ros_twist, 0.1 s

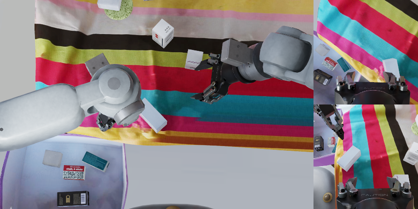R 441 -46 108, 7 52 -85, 99 -17 -2, 71. L 358 131 93, 5 3 -100, 52 -86 0, 68. Camera 100 48 1222, 25 0 -97, 0 -100 0

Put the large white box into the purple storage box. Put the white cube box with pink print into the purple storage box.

right_twist: {linear: {x: 0.122, y: -0.069, z: -0.010}, angular: {x: -0.01, y: 0.01, z: -0.03}}
right_gripper: {position: 0.072}
left_twist: {linear: {x: 0.029, y: -0.083, z: 0.005}, angular: {x: -0.05, y: 0.07, z: 0.32}}
left_gripper: {position: 0.067}
